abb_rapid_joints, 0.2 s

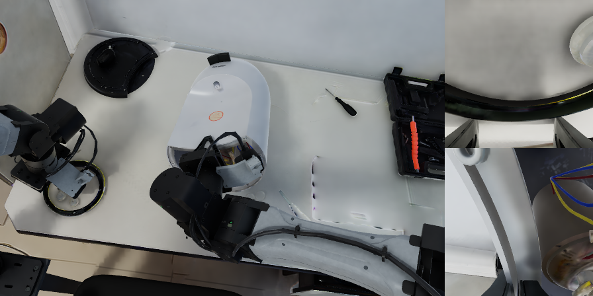R joints 73 113 78 -5 63 101, 280 12 184, 95 8 -29, -22 -45 -86, 7. L joints -20 89 41 -43 -20 86, 224 376 14, 9 32 -94, -96 28 0, 57. Camera -9 2 720, 47 -3 -88, 14 -98 11
T_ROB_R: MoveAbsJ [73.4,112.6,78.3,-4.8,62.8,100.5], vmax, fine, tool0;
T_ROB_R: g_MoveTo 7.0;
T_ROB_L: MoveAbsJ [-20.5,89.2,41.0,-43.3,-19.6,85.8], vmax, fine, tool0;
T_ROB_L: g_MoveTo 57.3;

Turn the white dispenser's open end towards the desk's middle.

T_ROB_R: MoveAbsJ [73.7,113.1,79.2,-6.8,62.9,99.4], vmax, fine, tool0;
T_ROB_R: g_MoveTo 0.0;
T_ROB_L: MoveAbsJ [-20.2,90.2,40.2,-41.9,-20.1,86.4], vmax, fine, tool0;
T_ROB_L: g_MoveTo 56.1;
